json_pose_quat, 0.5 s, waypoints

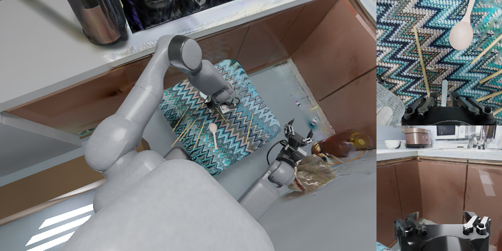R 657 -198 274, 95 14 -27, 15 -99 0, 88. L 494 200 49, 4 10 -99, -93 37 0, 23. Camera 100 9 1148, 19 19 -96, 71 -71 0
{"right": {"position": [0.657, -0.198, 0.274], "rotation": [0.045, -0.794, -0.060, -0.603], "gripper": 0.088}, "left": {"position": [0.494, 0.200, 0.049], "rotation": [0.046, -0.559, 0.828, 0.028], "gripper": 0.023}}

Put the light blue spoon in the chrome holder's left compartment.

{"left": {"position": [0.488, 0.200, 0.012], "rotation": [0.060, -0.535, 0.842, 0.037]}}
